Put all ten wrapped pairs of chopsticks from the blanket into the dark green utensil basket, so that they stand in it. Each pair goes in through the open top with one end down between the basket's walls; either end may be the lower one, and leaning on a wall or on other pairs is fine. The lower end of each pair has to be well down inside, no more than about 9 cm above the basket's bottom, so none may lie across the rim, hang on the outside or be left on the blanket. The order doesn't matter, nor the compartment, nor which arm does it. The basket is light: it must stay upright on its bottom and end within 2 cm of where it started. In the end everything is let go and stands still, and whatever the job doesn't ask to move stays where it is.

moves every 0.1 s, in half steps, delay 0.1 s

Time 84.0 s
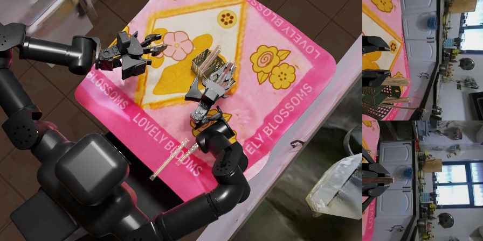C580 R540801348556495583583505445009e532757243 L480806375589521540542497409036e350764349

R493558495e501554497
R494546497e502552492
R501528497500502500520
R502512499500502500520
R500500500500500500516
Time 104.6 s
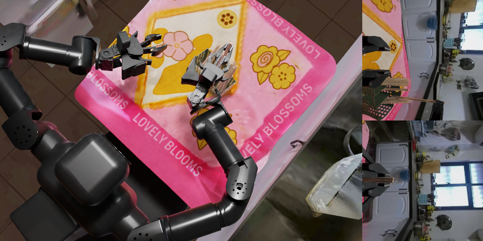C580 R537781358556496583583505444009e536766235 L480806375589521540542497409036e350764349

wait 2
R496524500
R493550499
R491576496
R494582492
R494580492e488558499
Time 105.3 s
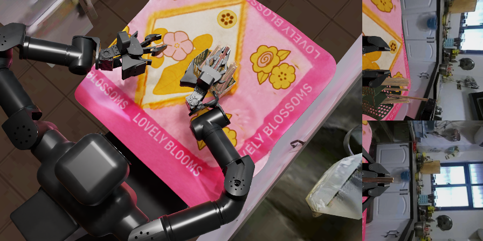C580 R536790358555495583583505445010e535772236 L480806375589521540542497409036e350764349

R494580492e486560499
R494582492
R493570495
R495556496
R495546496
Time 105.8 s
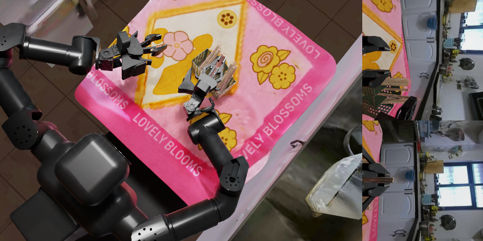C580 R534807357556495583583505444010e531784237 L480806375589521540542497409036e350764349

R498528496500500500520
R499514498500500500520
R500500500500500500516
R500500500500500500505
hold
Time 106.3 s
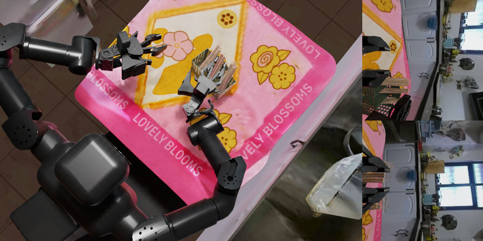C580 R534812356556495583583505444027e530786237 L480806375589521540542497409036e350764349

hold
hold
R491494487496500502500
R481490474493500504500
R470482457489500508500e526482459
R465480446485498510500e528480451
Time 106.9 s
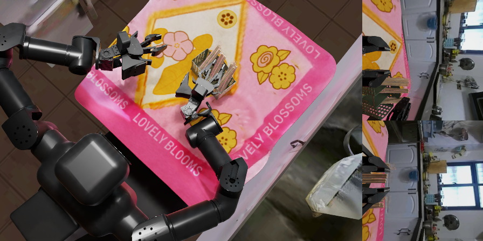C580 R531811353556500583583504444027e532785234 L480806375589521540542497409036e350764349

R470478457491498509500
R474482464492498506509
R477486465490500507509
R479486468489500506506
R482488475493498504500
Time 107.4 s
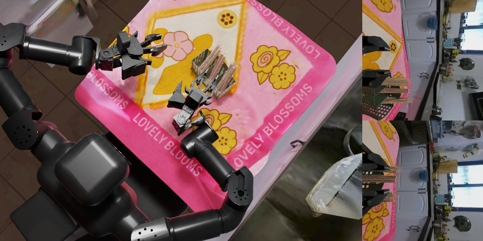C580 R524808342555512583583505444034e537780226 L480806375589521540542497409036e350764349

R487490480495498503500e506498481
R492494481495500503500e505502484
R493496486496502505500
R493498488
R493496488497500504500
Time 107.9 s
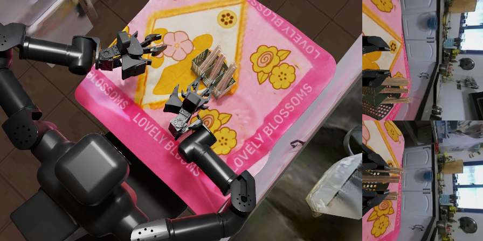C580 R521807338554518582583505444035e538779223 L480806375589521540542497409036e350764349

R495498487495500503500
R493496488
R496494493
R501496497
hold
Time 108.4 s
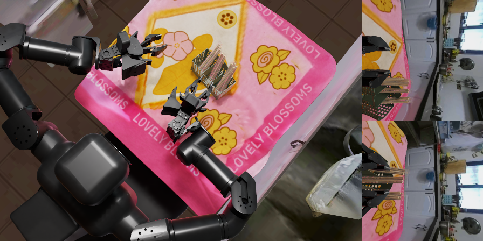C580 R519807336554521582583505444035e539778222 L480806375589521540542497409036e350764349

hold
hold
hold
hold
hold
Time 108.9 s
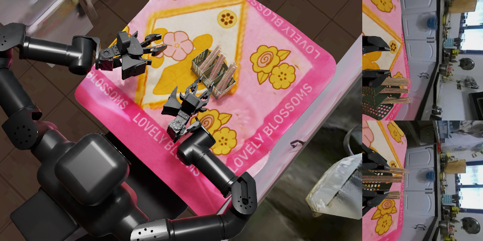C580 R520806336554521582583505444035e539778222 L480806375589521540542497409036e350764349

hold
hold
hold
hold
hold
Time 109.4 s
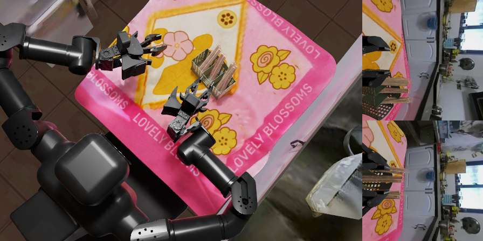C580 R520806336554521582583505444035e539778222 L480806375589521540542497409036e350764349

hold
hold
hold
hold
hold
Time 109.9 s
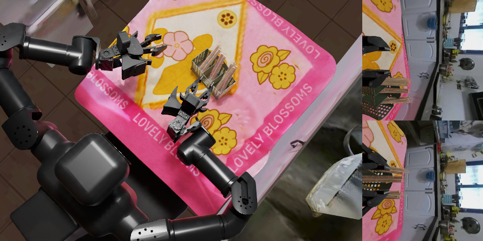C580 R520806336554521582583505444035e539778222 L480806375589521540542497409036e350764349

done
